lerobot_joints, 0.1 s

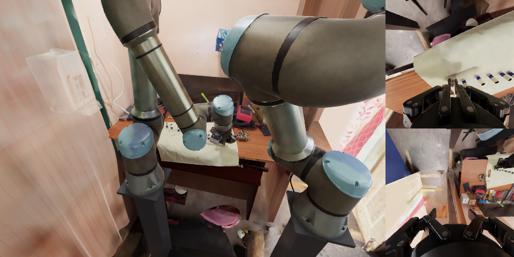R joints 45 -126 110 -95 -71 -40, 374 -376 432, 46 0 -89, 2 100 1, 88. L joints 11 -86 150 -163 -64 -57, 310 32 30, 46 -3 -89, 30 95 12, 12. Camera -434 2 600, 80 20 -56, 24 -97 -1
{"right_j1.pos": 45.0, "right_j2.pos": -125.9, "right_j3.pos": 109.8, "right_j4.pos": -94.6, "right_j5.pos": -71.3, "right_j6.pos": -39.8, "right_grip.pos": 100, "left_j1.pos": 10.9, "left_j2.pos": -85.6, "left_j3.pos": 150.1, "left_j4.pos": -162.7, "left_j5.pos": -63.9, "left_j6.pos": -57.3, "left_grip.pos": 13}

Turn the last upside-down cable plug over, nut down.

{"right_j1.pos": 45.0, "right_j2.pos": -125.9, "right_j3.pos": 109.8, "right_j4.pos": -94.6, "right_j5.pos": -71.3, "right_j6.pos": -39.8, "right_grip.pos": 100, "left_j1.pos": 7.6, "left_j2.pos": -84.1, "left_j3.pos": 153.0, "left_j4.pos": -168.1, "left_j5.pos": -59.7, "left_j6.pos": -62.7, "left_grip.pos": 0}
